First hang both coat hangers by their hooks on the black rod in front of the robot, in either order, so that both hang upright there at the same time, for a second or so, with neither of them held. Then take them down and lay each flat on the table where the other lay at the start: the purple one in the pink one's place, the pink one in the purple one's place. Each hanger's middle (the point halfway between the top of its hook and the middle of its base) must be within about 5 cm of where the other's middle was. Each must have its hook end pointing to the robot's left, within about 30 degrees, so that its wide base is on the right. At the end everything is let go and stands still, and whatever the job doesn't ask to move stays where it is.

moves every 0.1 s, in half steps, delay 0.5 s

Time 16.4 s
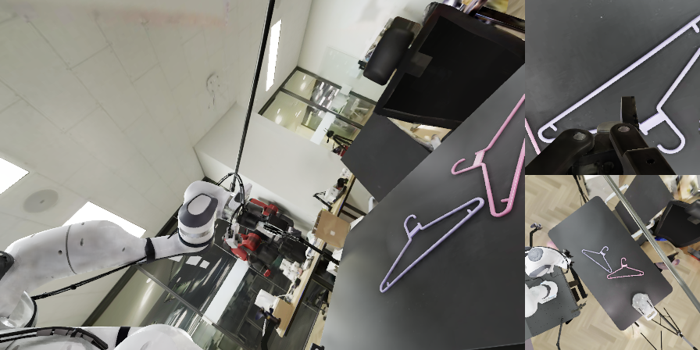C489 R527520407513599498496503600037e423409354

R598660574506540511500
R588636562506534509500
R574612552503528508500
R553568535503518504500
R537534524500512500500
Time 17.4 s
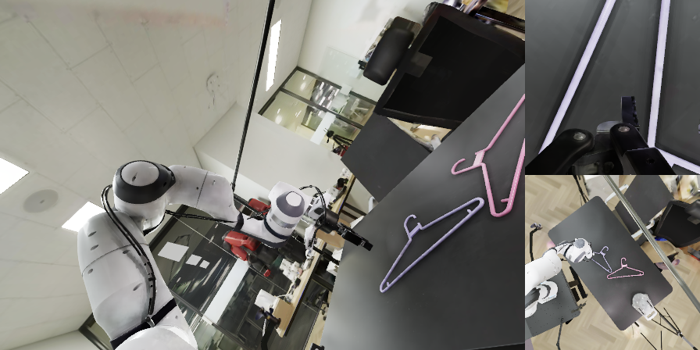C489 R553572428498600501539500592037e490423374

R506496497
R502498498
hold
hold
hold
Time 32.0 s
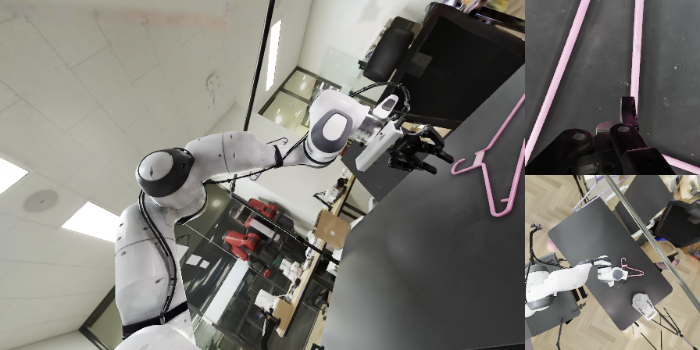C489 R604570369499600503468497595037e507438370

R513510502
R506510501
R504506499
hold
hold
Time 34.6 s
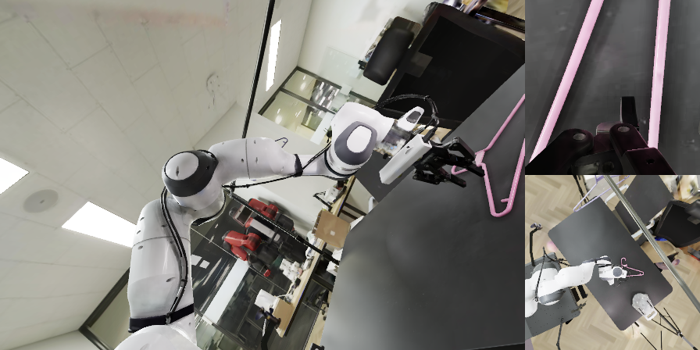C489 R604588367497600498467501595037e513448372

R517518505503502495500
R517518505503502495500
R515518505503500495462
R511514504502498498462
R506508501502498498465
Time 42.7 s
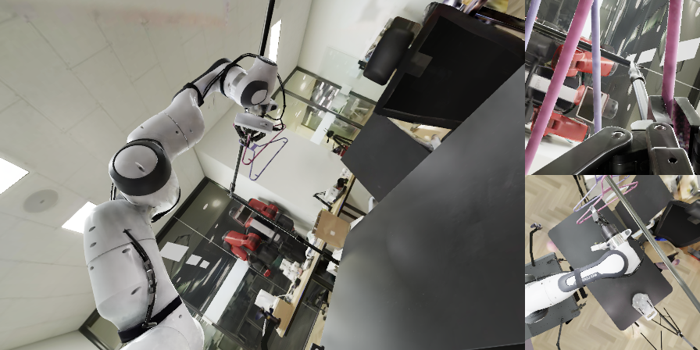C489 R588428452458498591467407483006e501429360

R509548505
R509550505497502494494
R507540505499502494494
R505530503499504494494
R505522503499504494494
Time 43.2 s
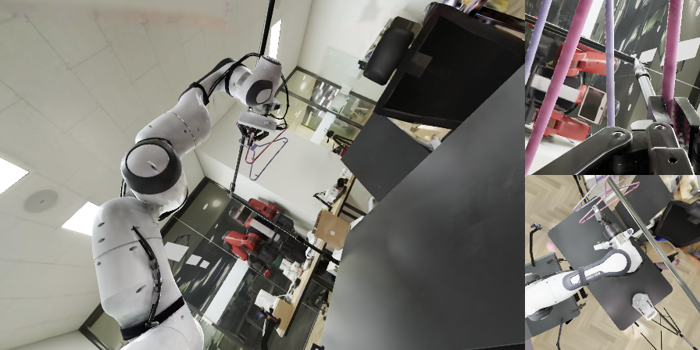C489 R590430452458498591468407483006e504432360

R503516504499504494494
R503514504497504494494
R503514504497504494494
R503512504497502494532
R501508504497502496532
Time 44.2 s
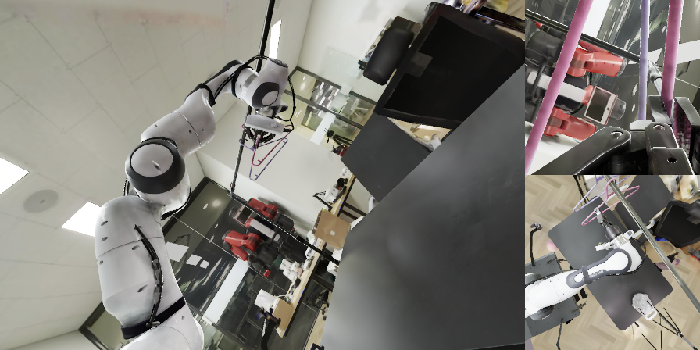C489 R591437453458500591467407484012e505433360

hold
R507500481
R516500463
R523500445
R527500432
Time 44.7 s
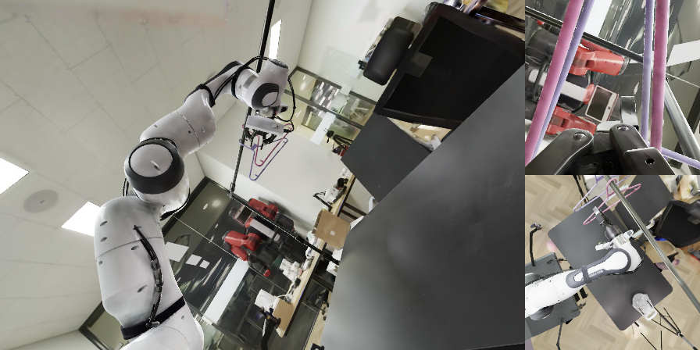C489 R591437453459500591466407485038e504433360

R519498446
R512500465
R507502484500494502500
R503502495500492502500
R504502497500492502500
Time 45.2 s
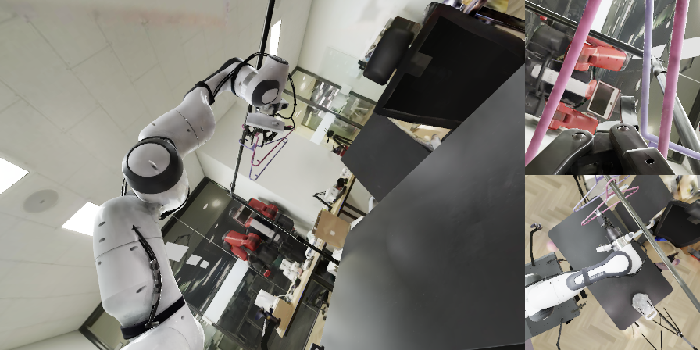C489 R593437449460500592465407485038e504433359

R504502497500492502500
R506502497
R508496497
R506492497
R504488497
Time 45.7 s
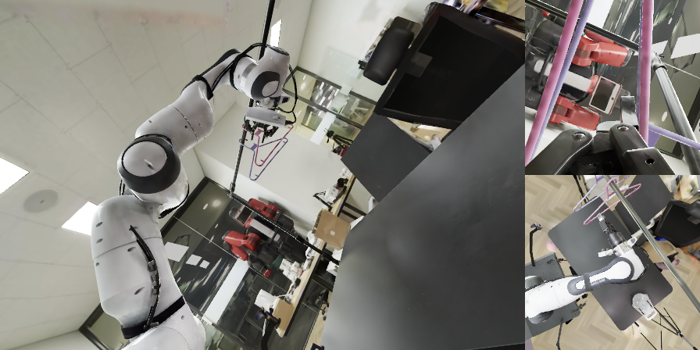C489 R594437444461501592465408486038e505433357

R500488500
R498492500
hold
hold
R498504498
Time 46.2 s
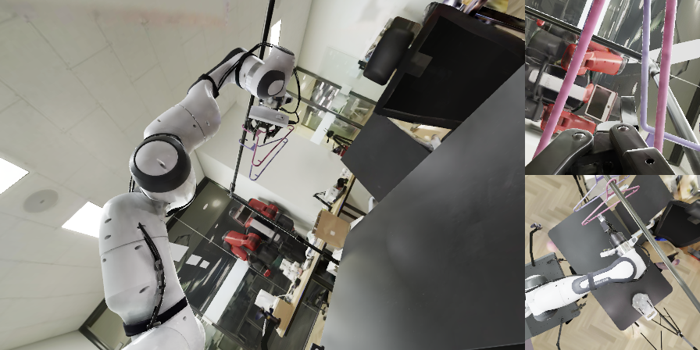C489 R595438444458499591467407484038e508437357

hold
hold
hold
hold
hold
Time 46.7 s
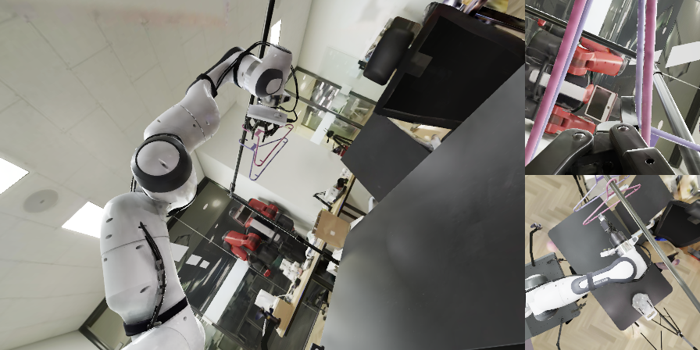C489 R595437444458500591466407484038e508437357

hold
hold
R498496500
R498496500
R493496516
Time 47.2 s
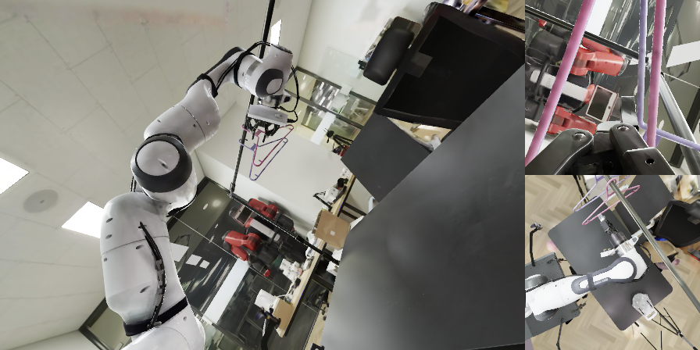C489 R595437444458500591466407485038e508437357

R489498532504502497500
R488498545
R487498553
R489498553
R489496551
R496496535
R502496522504504499500
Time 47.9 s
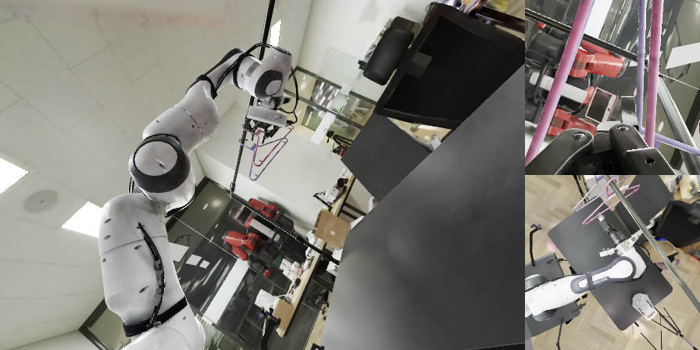C489 R594437445457500590466407484038e507436358

R508494511504504499500
R511496506504506501500
R511496506504506501500
R511494506504504501500
R507492505
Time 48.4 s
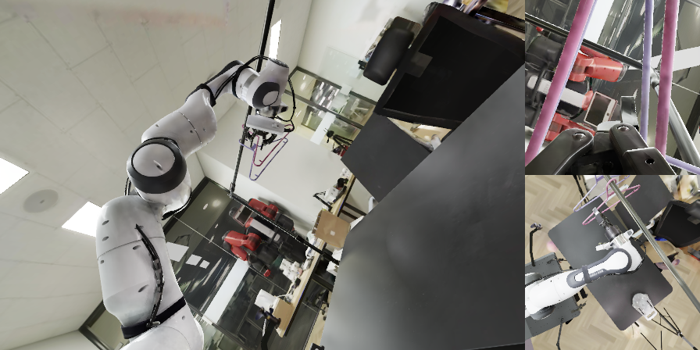C489 R590438453457501590466407484038e505434360

R505492503
R505494503502502500462
R502498502502502500462
R502500500502500500465
R500500500500500500475
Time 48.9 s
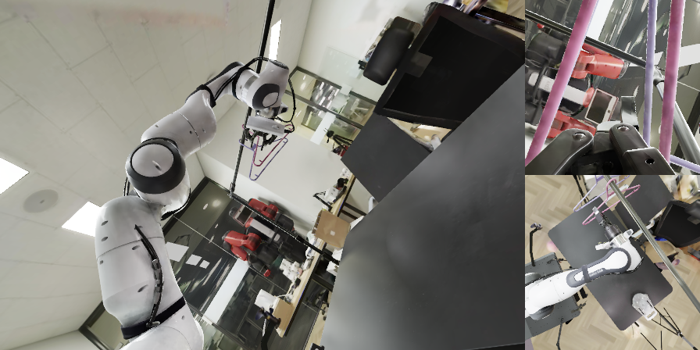C489 R591438454458500591466407484038e505433360

R500500498500500500485
R500500500500500500493
R500500500500500500493
R498488500500500500493
R498474500
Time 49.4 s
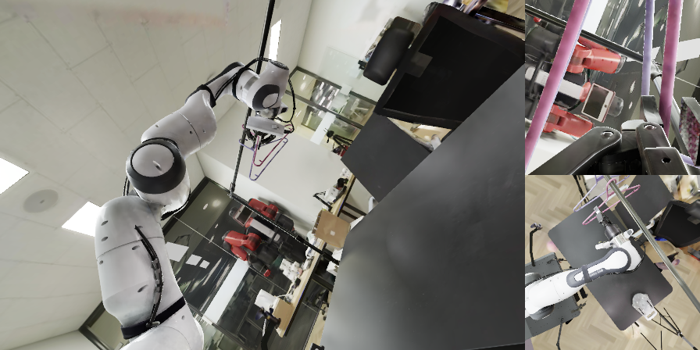C489 R591437454459499591465408483011e505433360

R498462498
R500454498496500501493
R502452498
R502450498
R504464499
R504478499
R493490495
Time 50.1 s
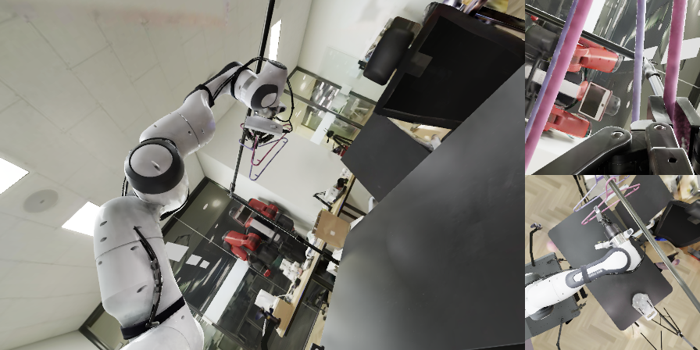C489 R591435454459498591465408483006e504433360

R480494489
R469496483
R458496479
R449496476
R445496475
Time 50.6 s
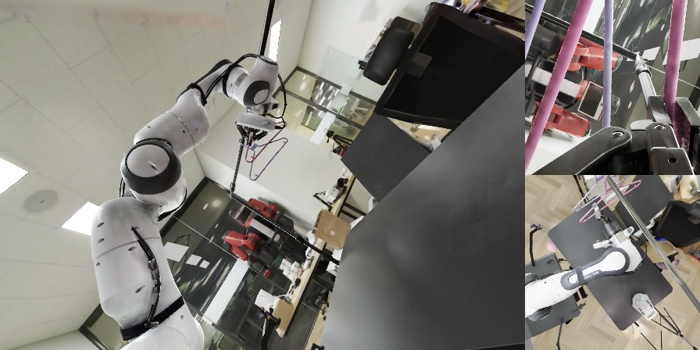C489 R590428454459500591464408484006e503431360

R443496475
R441496474
R432498469
R425498464
R421518457495498497493
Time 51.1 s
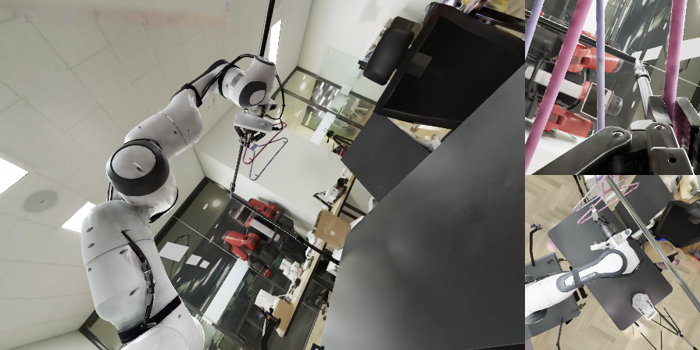C489 R586428452460500592465408485006e499427359

R423538453489500494493
R438590446473500486493
R451634442460498481493
R465664437451498478493
R475678439449498474493
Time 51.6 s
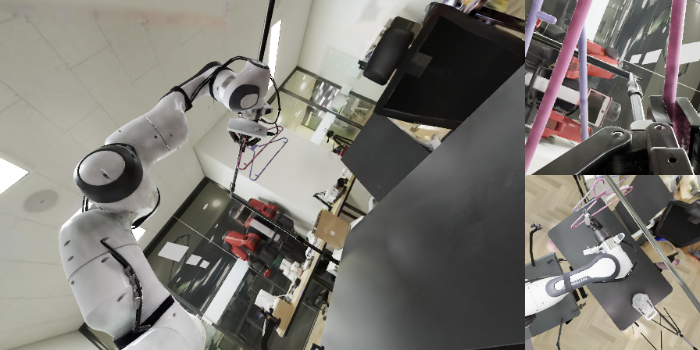C489 R577428448459501591465407485006e490420357

R481682440447498473493
R482680442445498473493
R482678444444498471493
R482676444444498471493
R482674442444498471493
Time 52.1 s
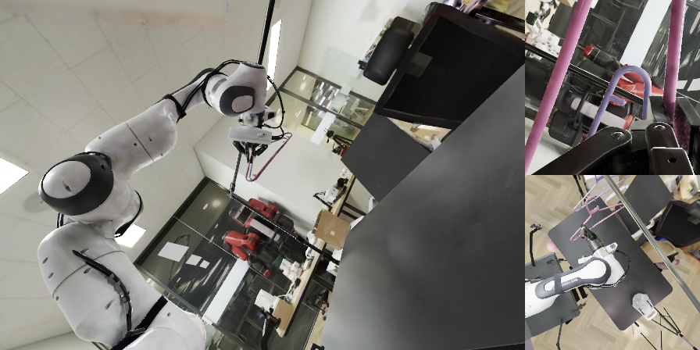C489 R568452437460524588456410505006e480414356

R483674438444498471493
R483672438444496471493
R485672436444496471493
R487670437444496471493
R489668437446496471493
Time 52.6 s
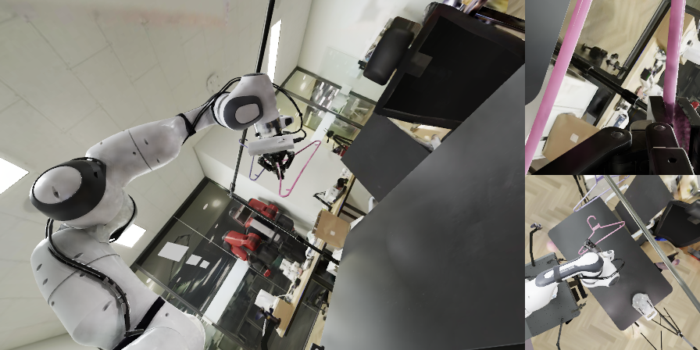C489 R566484428465555576444423531006e477412357

R489668439447496473493
R492668441445498473493
R497670446445500473493
R501674449447500475493
R507672458451500476493
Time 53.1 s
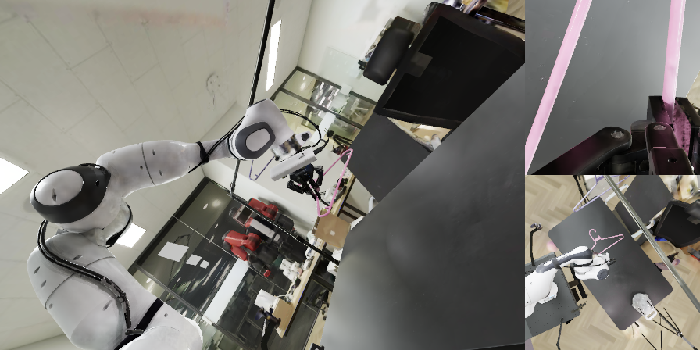C489 R562524416478585548431452554006e474412361

R512672461458500479493
R518660477469502483493
R522650486478502488493
R528628497486502492493
R533610502491502495493
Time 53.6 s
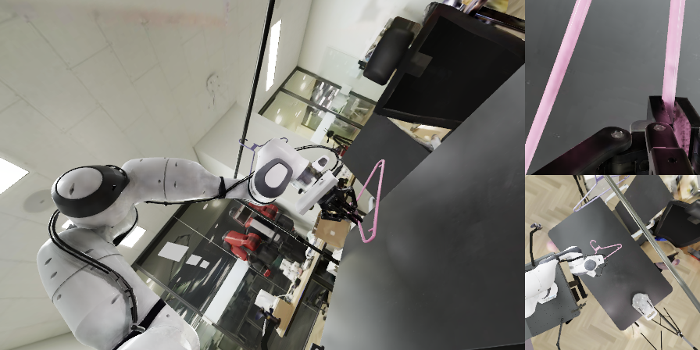C489 R557556404493599515425485564006e479415365

R538572508495502497493
R540542509
R540520509
R538508510
R534504510
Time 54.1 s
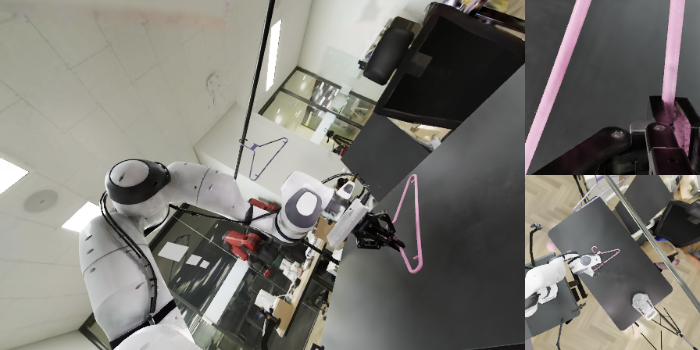C489 R555580399499600502424498565006e491423372

R532506509
R525508506
R515510505
R507508503
R500504500
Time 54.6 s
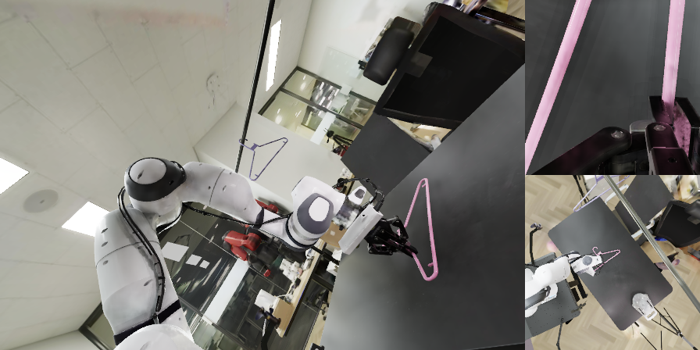C489 R556587400500600501425499566006e497428374

hold
R496496499
R496494499
R496494499
R496494499
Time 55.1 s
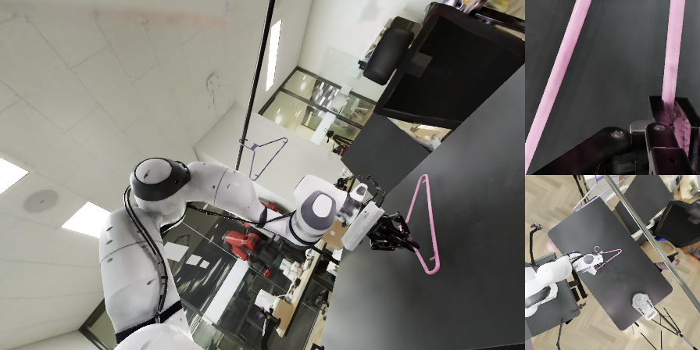C489 R560588401501600500425500566006e498430375

R498494498
R498494498
R498494500
R498494500
R498506500
R498520500
R498532500
R498544500
R498540502
R505534503
R509526507
R511520506
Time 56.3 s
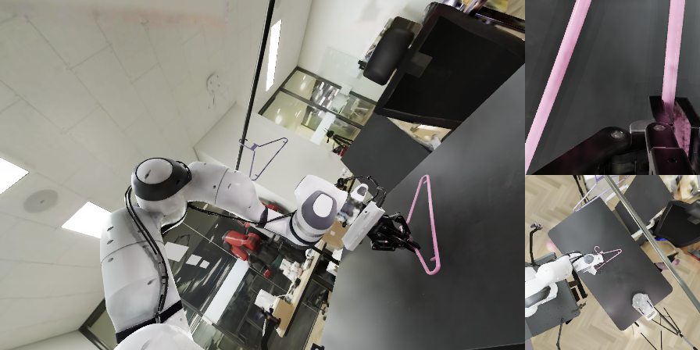C489 R560588401500600500425500566006e498430376

R511518506501500494493
R509518507
R507518505501500496531
R504514501500500498531
R504508499500500498530
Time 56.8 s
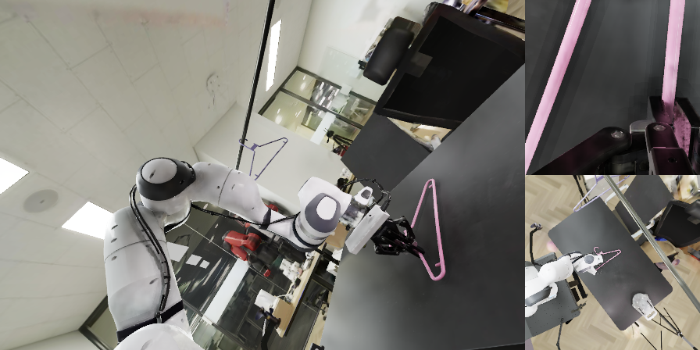C489 R558591400498600499425499566006e500432376

R504502499500500500521
R502498500500500500511
hold
hold
R496498499
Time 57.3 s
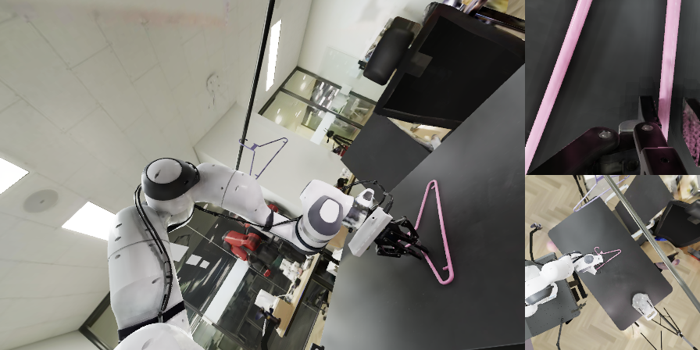C489 R559593401501600500425501566021e501434377

R496498499
R496498499
R496498499
R496498499
R496498499
R496498499
R496498499
R496472499
R496446499
R499396504505500503500
R500352512509500505500
R506318532522500510500
R510300545533500516500
R514298558544498521500
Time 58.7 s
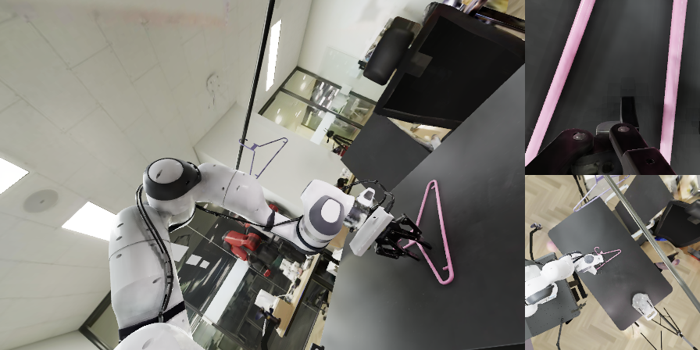C489 R560593401501600500425501566037e500433377

R522304567550498522500
R528312576555496523500
R531320584557496523500
R534322589559496522500
R539322593561496522500
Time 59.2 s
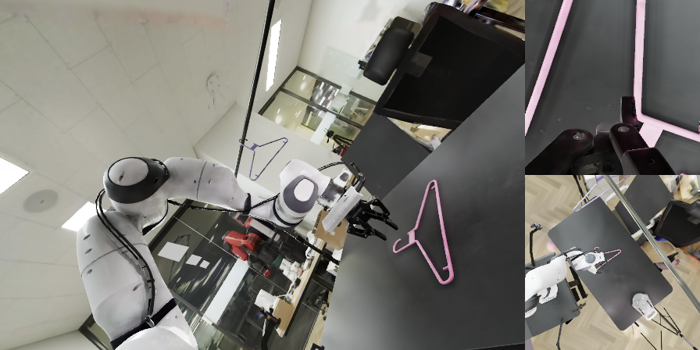C489 R562568406496599509426490567037e490422369

R541320592561496522500
R543318592561496522500
R547318593563498522500
R551320595563498522500
R555322594563498522500
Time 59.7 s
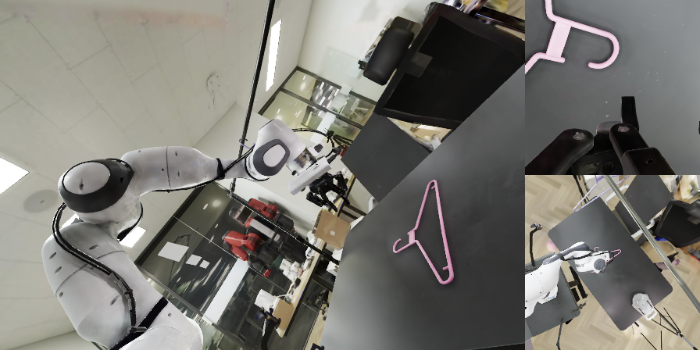C489 R567534418481590539431459560037e480415362

R557324592563498523500
R559322591563500525500
R558318589561500526500
R560316587561500526500
R560312585561500526500
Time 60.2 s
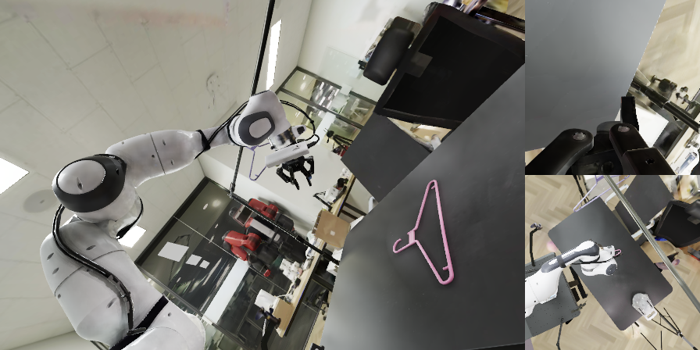C489 R571500433469569566440432542037e482415359

R559316579561500526500
R556320574559498524500
R551348558552498521500
R546372545546498516500
R537416524532500511500
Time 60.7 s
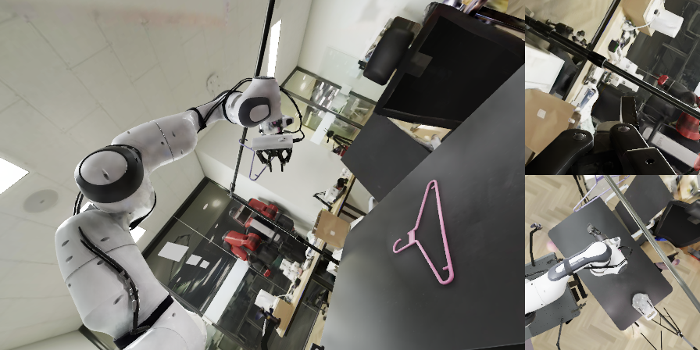C489 R578468449462538584452414517037e491421358

R530448511523500506500
R523466502517500505500
R518474501513500504500
R516476501513500502500
R514476502513500502500
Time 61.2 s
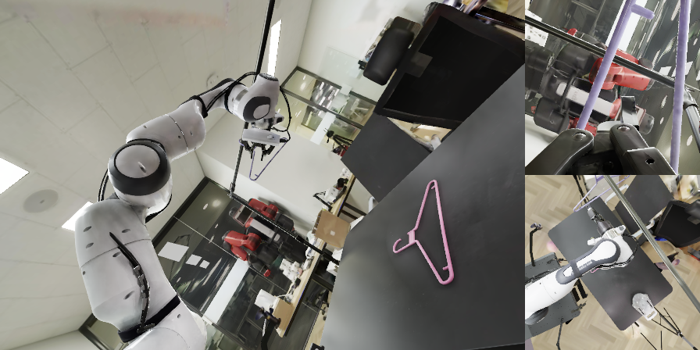C489 R583442461459509591463407492037e499427358

R512482500511500502500
R510490500506500501500
R506496499
hold
hold
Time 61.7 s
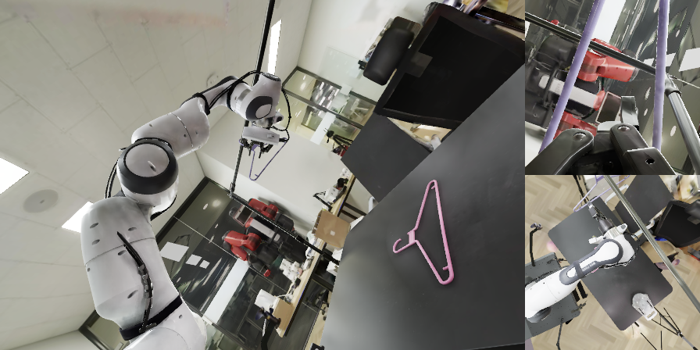C489 R585438462459503591465407487037e501430358

hold
hold
hold
hold
hold
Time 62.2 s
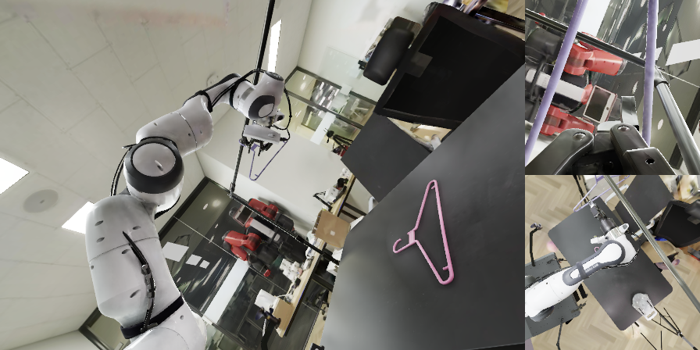C489 R587436462459500591466408484037e503431359

R491502520
R485504539502500498500
R479504554
R479506565
R482508562
R485508555502506498500
R492508534501506496500
R497508517501506496500
R503508506501506496500
R504508501501506496500
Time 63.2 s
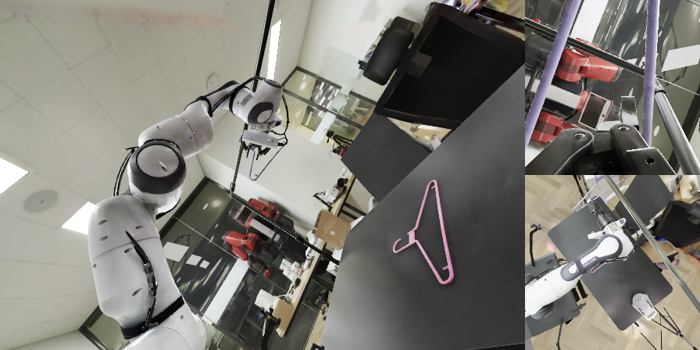C489 R583436471457499590466408483037e503431361

R504508501499506496500
R504510499499506496500
R502508500500506498500
R498504498
R496500499500502498462
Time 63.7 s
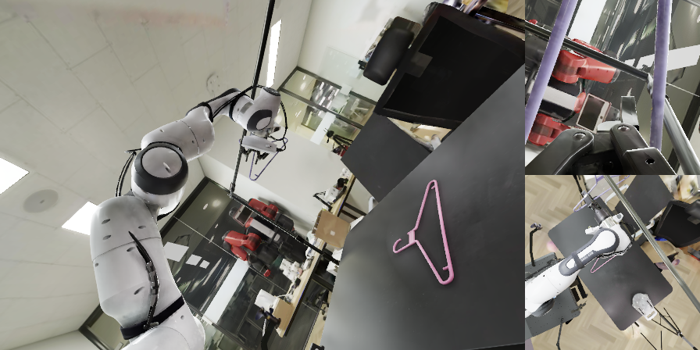C489 R581436475457498590466408482037e502431363

R496498499500500498462
R496496499500500500465
R498498500500500500475
R500500500500500500485
R502500500500500500493
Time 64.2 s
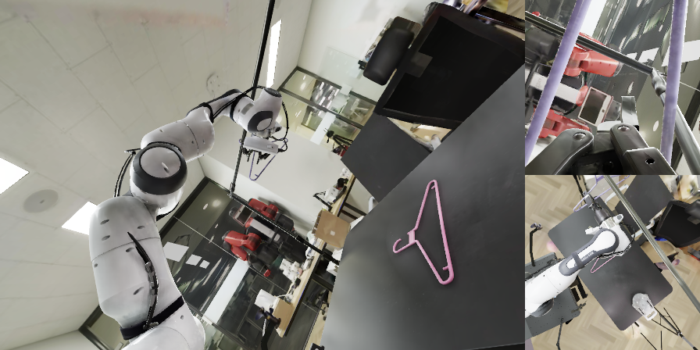C489 R582437475459498591465408482036e502431363

R502500500500500500493
R502500500500500500493
R500486500
R500474500
R500462500498498500493
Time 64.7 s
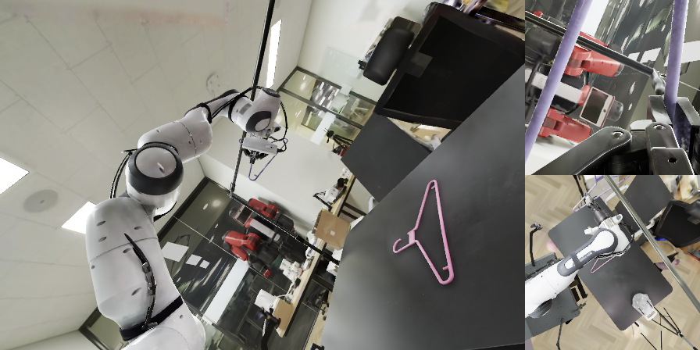C489 R581437475459499591464408483007e501429363

R500454500
R502448498496498503493
R502450498495498505493
R502464500495498505493
R502478500497498505493
R489490496
R478496490
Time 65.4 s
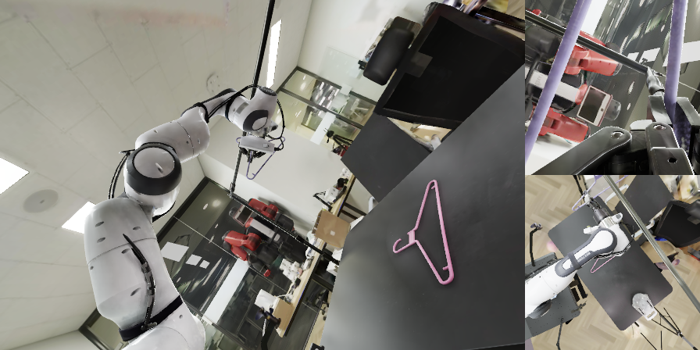C489 R581433475459499591463409483007e500429363

R465496486
R456496479
R449496474
R447498473
R444498471
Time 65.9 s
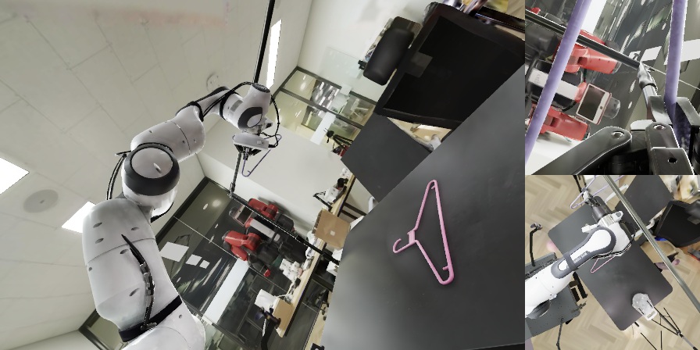C489 R581428474460500592463408484006e499428362

R445500473
R438498470
R431498465
R429510454495498497493
R431524441491498495493
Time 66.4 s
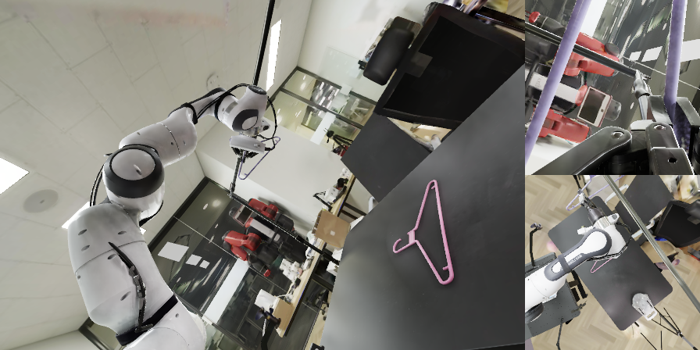C489 R575427472460500592465408484006e493423361

R462560423480498491493
R494590408473498486493
R520620393465496484493
R535632386460494483493
R541638387460492483493
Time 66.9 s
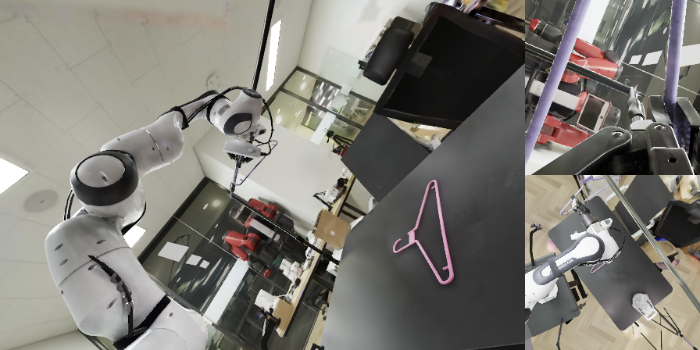C489 R566429467459501591464408485006e484417359

R544638391460492481493
R548640394460490483493
R553640397460492483493
R561640398458494481493
R566640399458494479493
